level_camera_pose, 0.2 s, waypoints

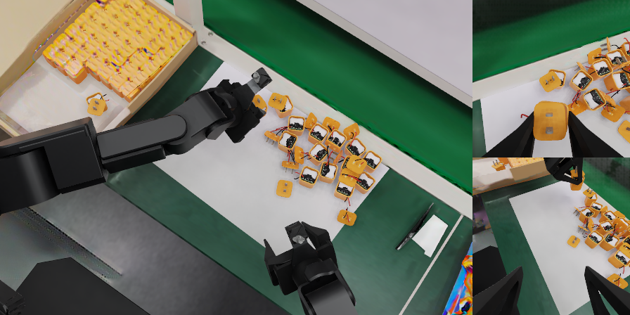R 88 1247 239, -34 59 73, 91 -1 42, 69. L 36 1294 496, 53 76 37, 58 0 -82, 35. Camera 1394, 0 96 29, 100 0 0
R522812310466559573591499542069 L509823374553576537558500418035

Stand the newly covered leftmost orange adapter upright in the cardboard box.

R522812310467559573591499542070 L509823374553577537558499419029
